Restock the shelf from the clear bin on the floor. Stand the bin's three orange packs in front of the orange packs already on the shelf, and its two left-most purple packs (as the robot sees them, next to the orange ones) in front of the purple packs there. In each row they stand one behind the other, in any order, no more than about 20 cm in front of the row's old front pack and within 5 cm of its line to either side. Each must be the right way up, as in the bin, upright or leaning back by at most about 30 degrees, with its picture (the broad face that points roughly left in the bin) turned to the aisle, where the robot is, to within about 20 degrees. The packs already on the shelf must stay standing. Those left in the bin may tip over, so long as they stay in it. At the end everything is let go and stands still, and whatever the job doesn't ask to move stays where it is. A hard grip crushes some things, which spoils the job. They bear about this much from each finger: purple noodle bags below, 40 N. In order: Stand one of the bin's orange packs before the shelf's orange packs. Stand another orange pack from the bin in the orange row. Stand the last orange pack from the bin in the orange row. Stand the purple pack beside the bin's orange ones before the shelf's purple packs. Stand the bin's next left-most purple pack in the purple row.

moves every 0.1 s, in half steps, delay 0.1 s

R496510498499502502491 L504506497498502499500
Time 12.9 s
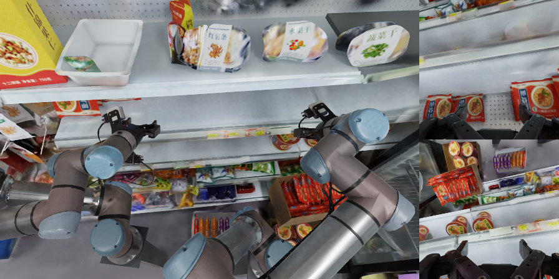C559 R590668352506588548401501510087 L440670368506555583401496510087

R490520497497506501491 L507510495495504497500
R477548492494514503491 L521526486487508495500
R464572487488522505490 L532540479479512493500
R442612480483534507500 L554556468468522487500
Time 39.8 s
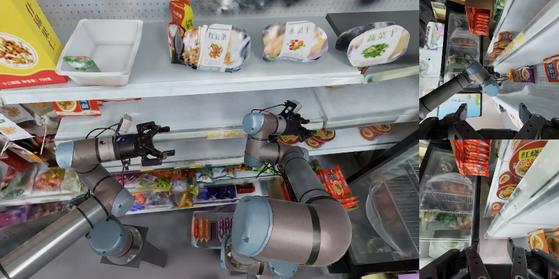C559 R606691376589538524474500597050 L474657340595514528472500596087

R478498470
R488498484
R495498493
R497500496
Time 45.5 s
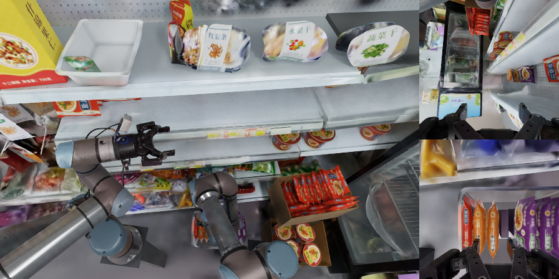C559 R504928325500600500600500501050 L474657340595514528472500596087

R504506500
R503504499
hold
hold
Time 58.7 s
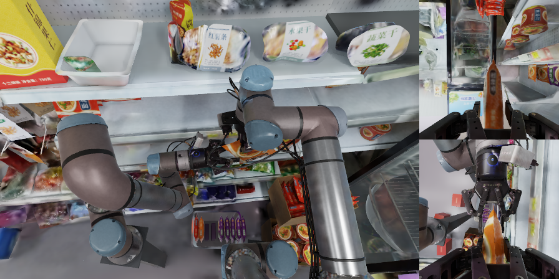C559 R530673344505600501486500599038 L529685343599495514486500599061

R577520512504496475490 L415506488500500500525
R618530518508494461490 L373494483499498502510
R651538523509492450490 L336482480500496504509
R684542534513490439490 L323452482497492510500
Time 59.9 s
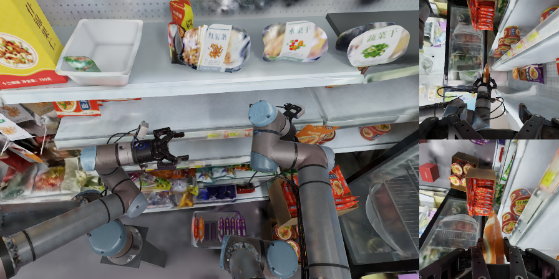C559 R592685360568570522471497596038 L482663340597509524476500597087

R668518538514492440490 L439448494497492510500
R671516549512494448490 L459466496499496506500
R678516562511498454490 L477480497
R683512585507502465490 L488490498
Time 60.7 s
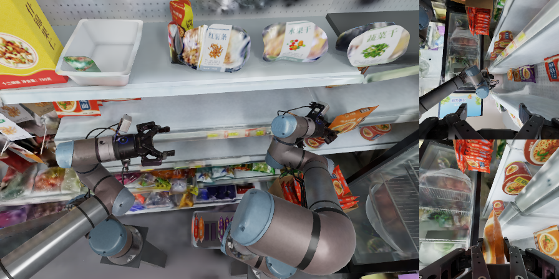C559 R635688380586542528469500595038 L474657339595513527473500596087

R674506658501508498490
R645508665501508498490
R621508668500506500490
R580512671
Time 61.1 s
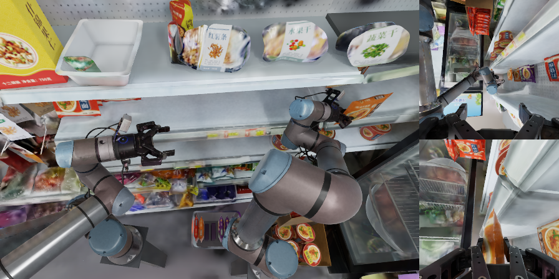C559 R654689399588541525472500596038 L474657339595514527473500596087

R551514671
R521516671
R502518669
R491518655
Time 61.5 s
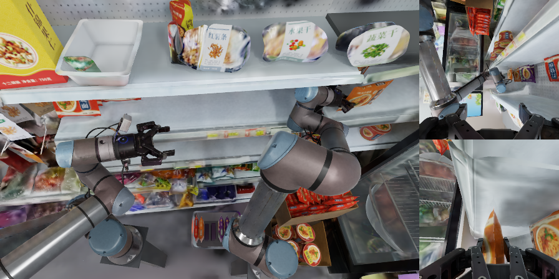C559 R660691420588541524473500596038 L474657340595514527473500596087

R487518638
R485518619
R486518606
R488518582
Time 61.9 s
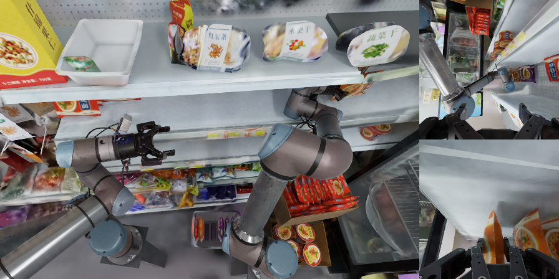C559 R659693436588541524473500596038 L474657340595514527473500596087

R491518563
R493514542
R496510525
R496504512
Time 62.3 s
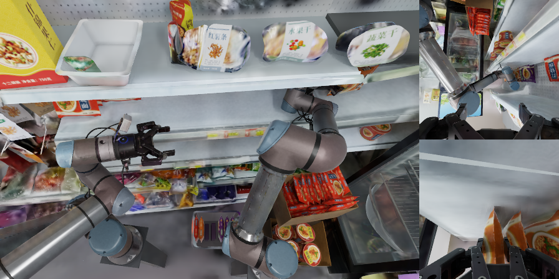C559 R658695443588541524473500596038 L474657340595514527473500596087

R497502505
hold
hold
hold
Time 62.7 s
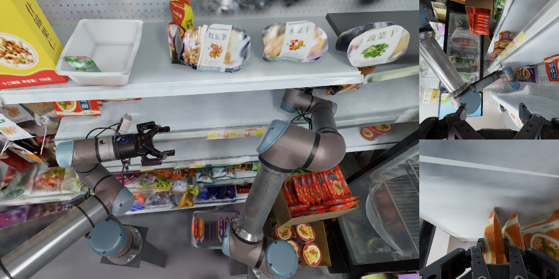C559 R658695444588541524473500596038 L474657340595514527473500596087

R498500499500502500514
R496500498500502500513
R496500498500500500513
R495500497500500500513
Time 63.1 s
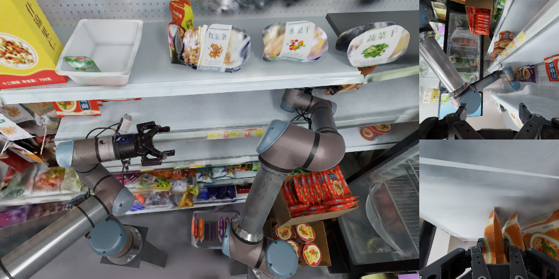C559 R658695444588541524474500597038 L474657340595514527473500596087

R487498495500500500513
R479498493
R451496485
R427492479
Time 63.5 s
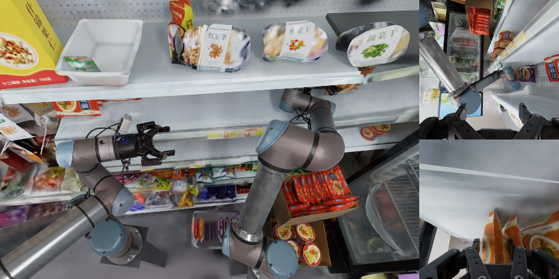C559 R656695444588541524474500597050 L474657340595514527473500596087

R407492466
R392492455
R392490426
R398488399
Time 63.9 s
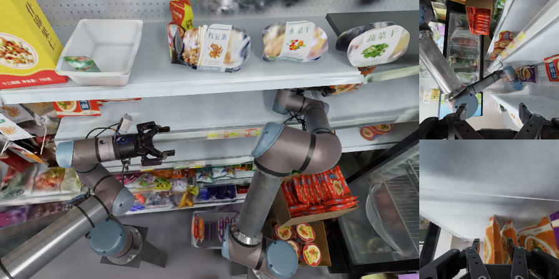C559 R644695439588541524474500597050 L474657339595514527473500596087

R408486359
R416484327
R411486307
R404488296
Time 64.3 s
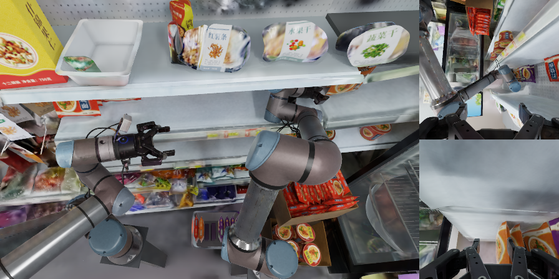C559 R633693423588541524474500597050 L474657339595514527473500596087

R391490293
R381492295
R379492303
R380494310
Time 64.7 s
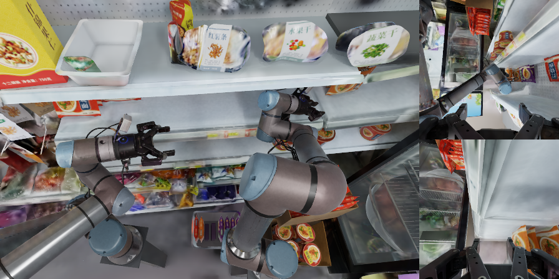C559 R620692398588541524474500597050 L474657339595514527473500596087

R394496334
R408496355
R431498388
R448498415
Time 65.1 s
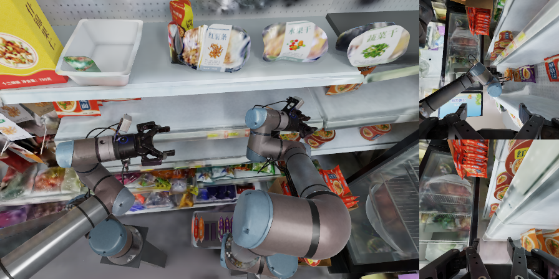C559 R607691379588541524474500597050 L474657339595514527473500596087

R468500446
R481500467
R490500481
R496500491
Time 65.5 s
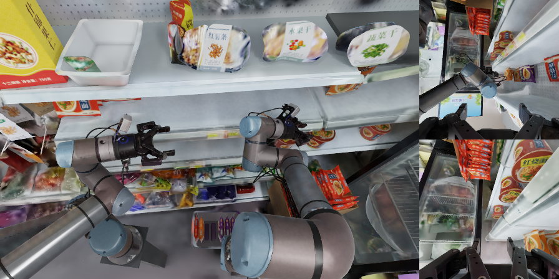C559 R604691373588541524474500597050 L474657339595514527473500596087

R498500495
hold
hold
hold
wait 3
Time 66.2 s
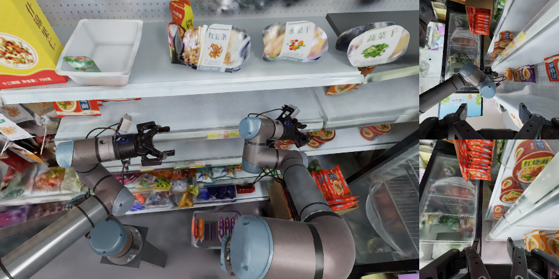C559 R603691372588541524474500597050 L474657339595514527473500596087

R496504498
R491506495501504503500
R480512487501508507500
R468518480501512512500
R449526468498520520500
R432534458499526527500
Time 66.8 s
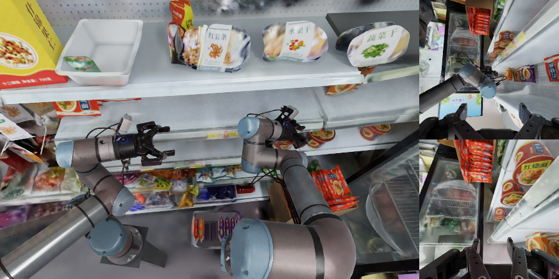C559 R601693371587544521477499597050 L474657339595514527473500596087

R408548443497536535500
R388558430498542542500
R363584417499552552500
R344604406501558557500
